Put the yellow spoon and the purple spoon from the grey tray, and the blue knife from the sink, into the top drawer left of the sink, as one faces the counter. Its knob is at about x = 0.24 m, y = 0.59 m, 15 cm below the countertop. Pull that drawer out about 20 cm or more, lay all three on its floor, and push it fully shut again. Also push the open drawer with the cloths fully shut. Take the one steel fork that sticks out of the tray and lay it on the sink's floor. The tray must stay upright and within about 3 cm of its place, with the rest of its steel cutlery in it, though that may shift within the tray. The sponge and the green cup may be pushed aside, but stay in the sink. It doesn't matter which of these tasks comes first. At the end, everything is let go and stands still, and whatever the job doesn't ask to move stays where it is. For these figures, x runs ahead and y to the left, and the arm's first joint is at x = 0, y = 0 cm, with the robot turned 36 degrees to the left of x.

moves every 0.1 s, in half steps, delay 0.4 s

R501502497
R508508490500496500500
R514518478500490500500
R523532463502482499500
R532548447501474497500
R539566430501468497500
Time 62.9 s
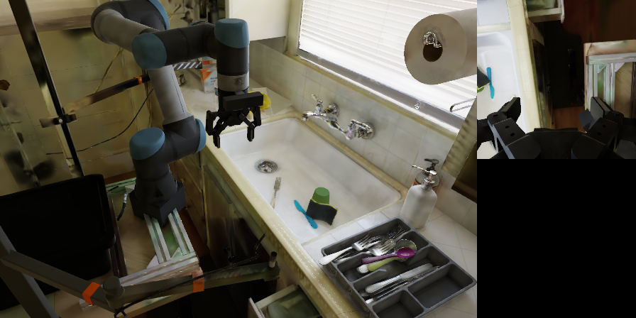C535 R496621431500600497407499462085

R545582416502460496500
R548598404502454496500
R550614396502448496500
R549628387501442494500
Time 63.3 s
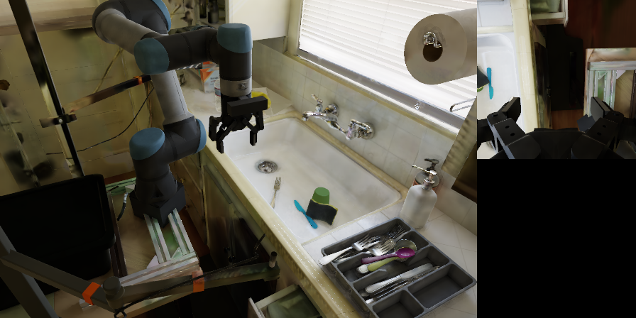C535 R499625426502600497411500455085

R545642385499438496500
R540654381498434494500
R532666384498430494500
R524676387495428493500
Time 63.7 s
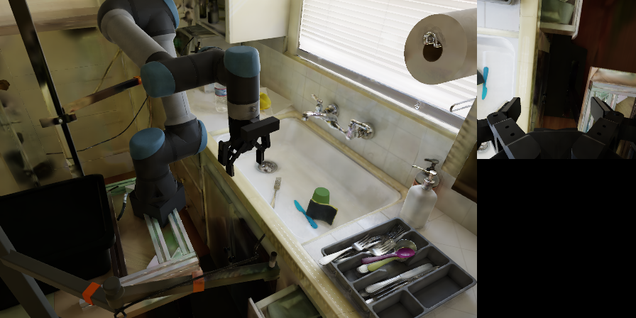C535 R506636414504600498421502438085

R516682392495426493500
R506688399494424492500
R496690409493424493500
R488692419492424491500
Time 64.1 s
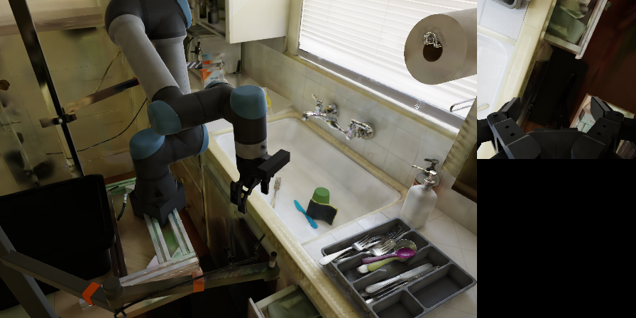C535 R511654399508600498442503419085

R480688431490424492500
R473684443490424492500
R468678457488426493500
R464670469488430493500
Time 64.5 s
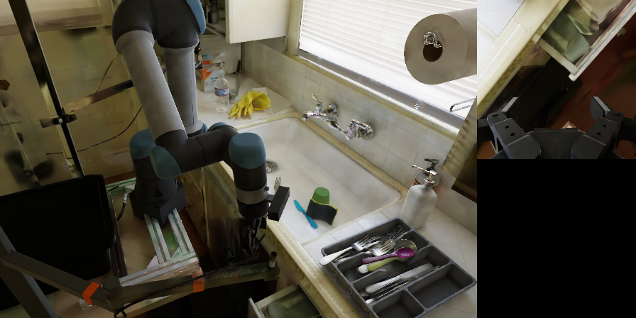C535 R512676387512599498470501405085

R461660478488432493500
R460646488489436495500
R461634495489440495500
R462620502489446495500
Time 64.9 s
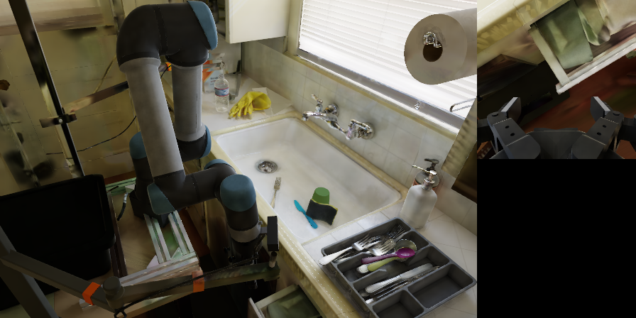C535 R509697379516599497501497400085

R466606506489452495500
R468590510491458497500
R472576512492464498500
R476560511494472499500
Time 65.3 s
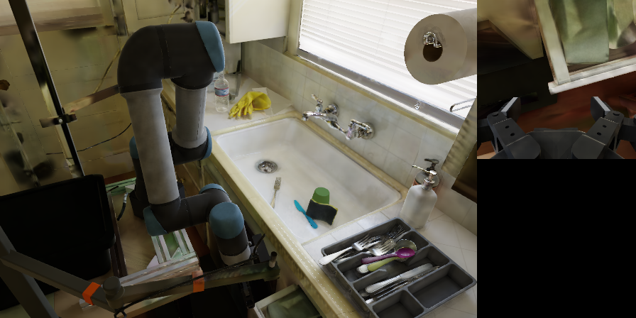C535 R505714377519598496527491404085

R482544512497480499500
R488528511497486499500
R491518508500492500500
R496512508
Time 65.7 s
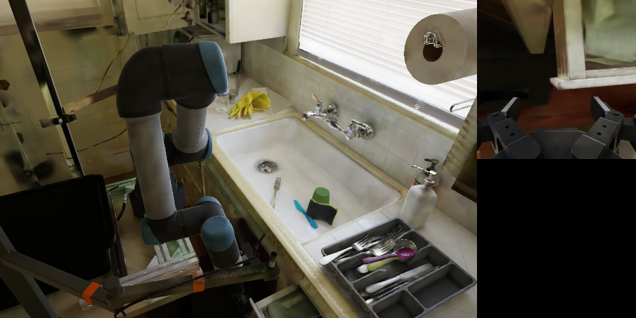C535 R501724377521598495543486411085

R496508508
R497506507
R497504507
R498504504
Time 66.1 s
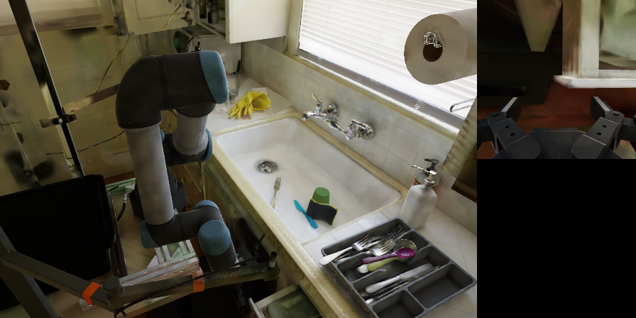C535 R500727377522597495548485414085

hold
hold
hold
R522500507501500494500
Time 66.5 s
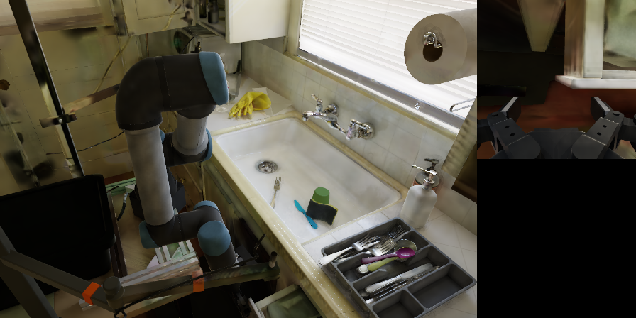C535 R500728378522598496548485414085

R572502528510500483500
R637504559522498468500
R690502591533496456500
R711496610538496452500
R686492603534496457500
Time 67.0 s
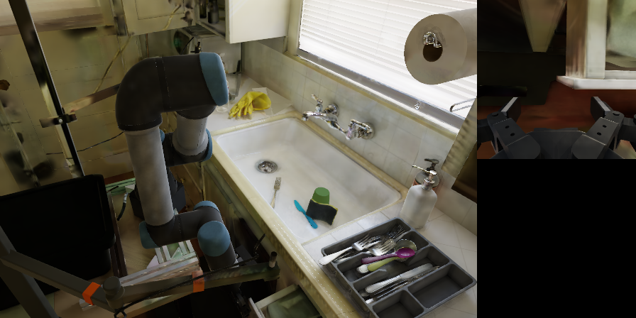C535 R501728379523597496548486413085

R635492577526496470500
R584492549516498482500
R545494527509498489500
R523496513504498495500
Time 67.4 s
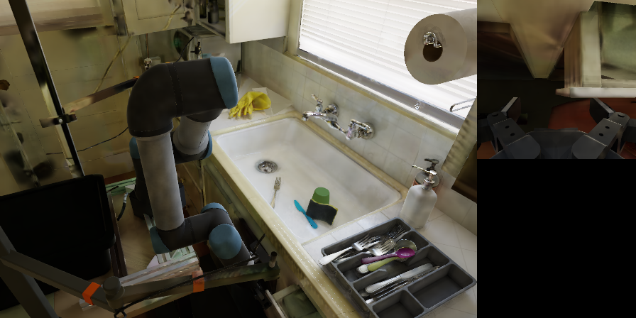C535 R522729389539592509547489412085

R512498507
R507498503
R506498501
hold
